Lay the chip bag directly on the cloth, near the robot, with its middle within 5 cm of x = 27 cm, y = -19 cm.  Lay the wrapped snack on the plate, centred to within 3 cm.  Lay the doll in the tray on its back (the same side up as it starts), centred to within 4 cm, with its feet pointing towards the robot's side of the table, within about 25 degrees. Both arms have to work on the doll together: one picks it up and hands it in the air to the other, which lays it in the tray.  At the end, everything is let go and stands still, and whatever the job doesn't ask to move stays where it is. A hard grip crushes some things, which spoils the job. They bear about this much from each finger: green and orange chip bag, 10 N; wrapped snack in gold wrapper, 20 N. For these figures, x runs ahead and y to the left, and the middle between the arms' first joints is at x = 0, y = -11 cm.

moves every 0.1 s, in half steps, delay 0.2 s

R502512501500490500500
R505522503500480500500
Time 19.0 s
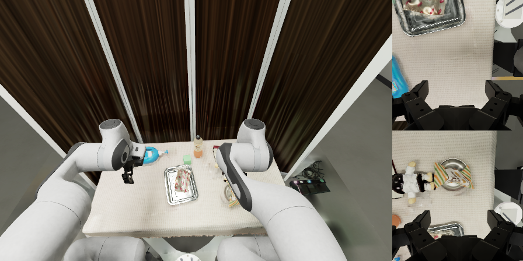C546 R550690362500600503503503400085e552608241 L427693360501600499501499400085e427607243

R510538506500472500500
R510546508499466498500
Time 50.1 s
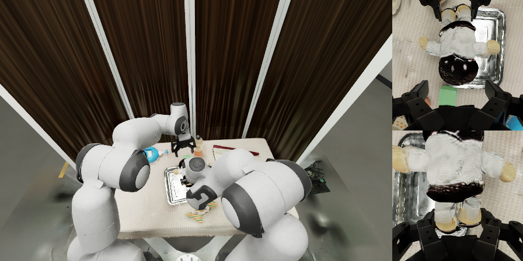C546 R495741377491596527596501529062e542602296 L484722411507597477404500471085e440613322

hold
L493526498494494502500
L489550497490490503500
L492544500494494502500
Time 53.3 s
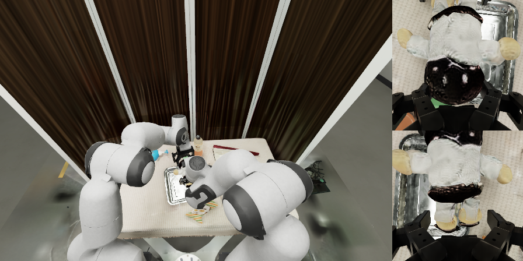C546 R495738377491596527595501530085e544601293 L483740407507596473406497467067e442618328

R525452487493500498500
R540468493489500497500 L488504493501506498490
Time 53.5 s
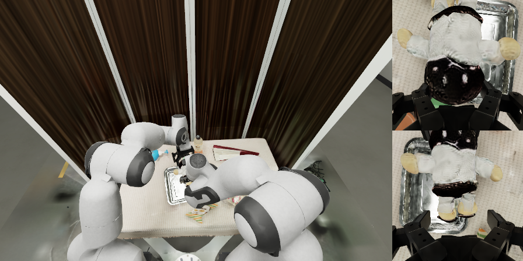C546 R497731375492596526596500530085e549600286 L483740407507596473406498467067e442618328

R557480497484500494500 L476508488501514498490
R559482502482500495500 L472508487504512499490
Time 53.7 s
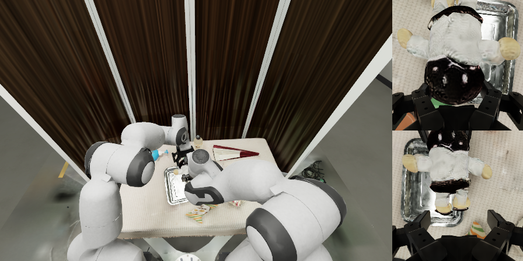C546 R500726374493597523596500529085e554599280 L483740407507596473405498468067e442618328

R546478502486498495500 L468524488506514498490
R537486498487498497500 L467536484506518498490
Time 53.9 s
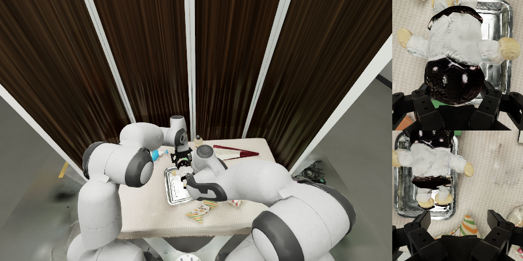C546 R507724374495598517596500529085e556599278 L480741405506596473404499473067e441617327

R531492500491500498500 L469536486504514499490
R515496502 L484530496502506499490
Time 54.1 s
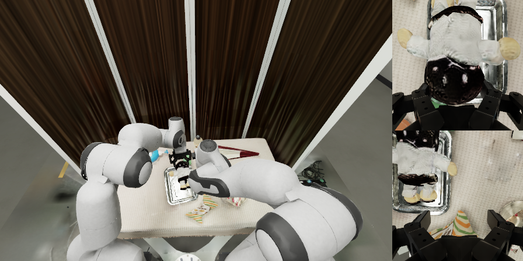C546 R511722374496599513596500529085e558599277 L477744404505597475402500478067e440616326

L496526501
R497502497 L496532499
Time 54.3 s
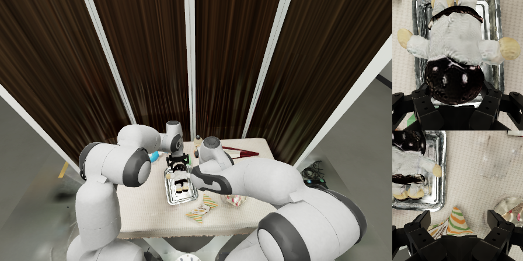C546 R514722374497599510596500529085e559600276 L474747403505597476402500482067e440617327

L494526502
L496516499
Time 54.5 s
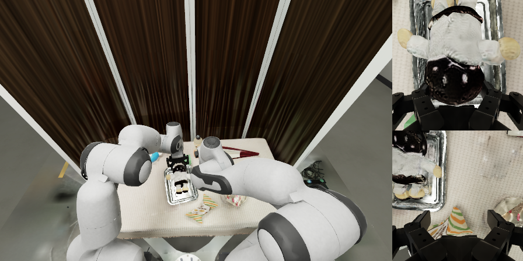C546 R514722374497599510596500529085e559600276 L474750402505597475402500483067e440617328

L498514501
L498516501
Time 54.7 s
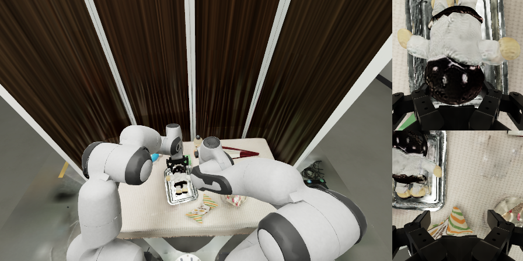C546 R514722374497599510596500529085e559600276 L474753402505597476402501483067e440618329

L499518502
L499516502
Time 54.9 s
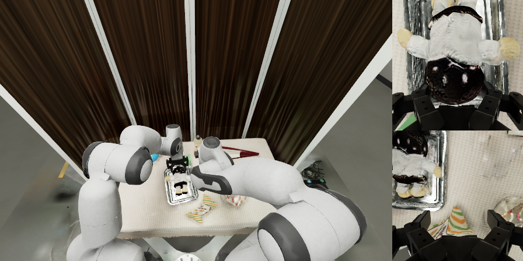C546 R514722374497599510596500529085e559600276 L473754402505597476402501483067e440619329

L499512502
L499508502
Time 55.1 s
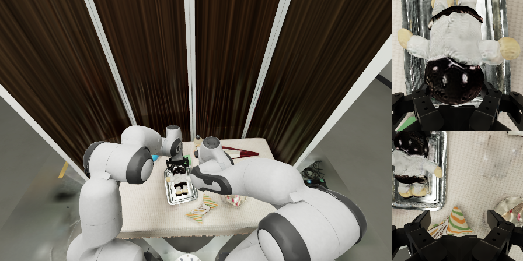C546 R514722374497599510596500529085e559600276 L473755402505597476402501483067e440619330

L499502502
L501502504
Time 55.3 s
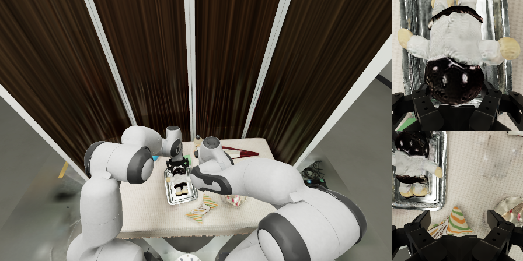C546 R514722374497599510596500529085e559600276 L473756402505597476402501483067e440620331

L501502502
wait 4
L501500502500500500518
L501498502500500500518
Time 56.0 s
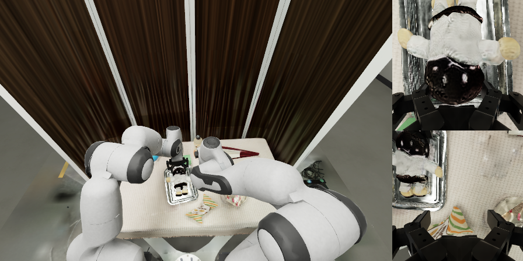C546 R514722374497599510596500529085e559600276 L473757402505597476401501483067e440620331

L500498500500500500518
L499500498500500500510
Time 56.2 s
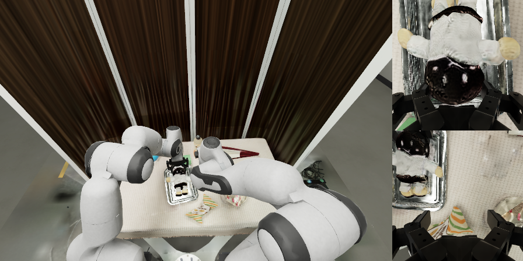C546 R514722374497599510596500529085e559600276 L473757402505597476401501483071e440620331

L497476505
L497452511
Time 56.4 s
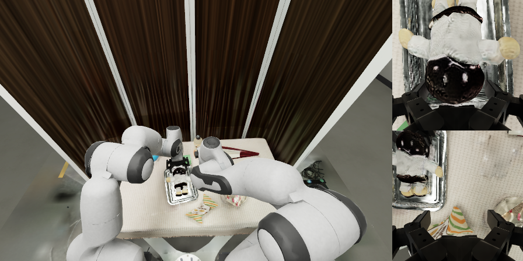C546 R514722374497599510596500529085e559600276 L474757402505597476401501483084e440620331

L495418518
L495408520
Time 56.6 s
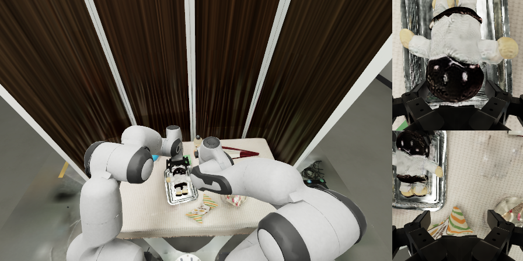C546 R514722374497599510596500529085e559599276 L473754403505597476402501483085e440619330

L497422518
L497440513
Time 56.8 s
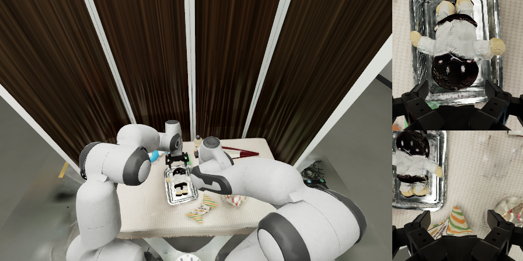C546 R514722374497599510596500529085e559599276 L473745405505597476401501483085e439617327

L500476506
L501494502
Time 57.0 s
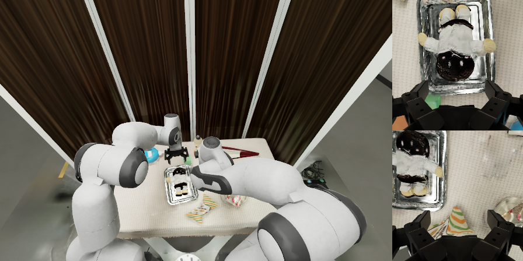C546 R514722374497599510596500529085e559600276 L472736408505597476401501483085e438614324

L501504498
hold
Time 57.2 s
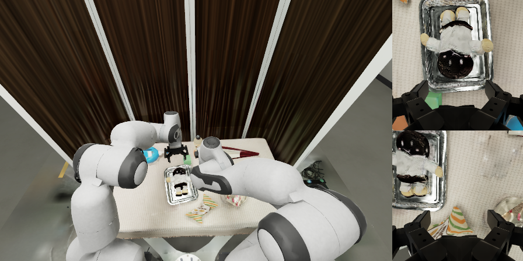C546 R514722374497599510596500529085e559600276 L472734408505597476401501483085e438614324

hold
hold
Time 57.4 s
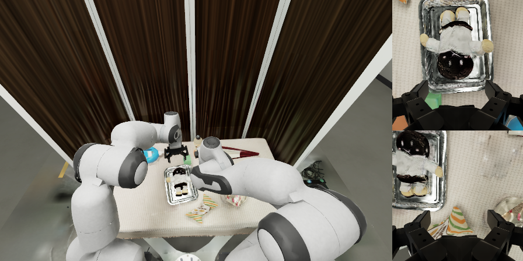C546 R514722374497599510596500529085e559600276 L472735408505597476401501483085e438614324

hold
hold
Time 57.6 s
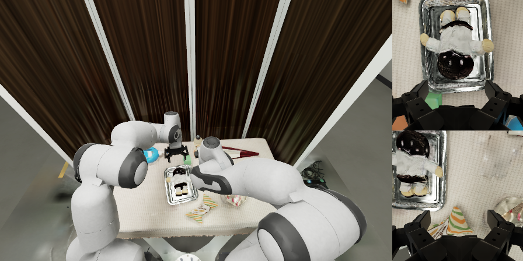C546 R514722374497599510596500529085e559600276 L472735408505597476401501483085e438614324

hold
hold
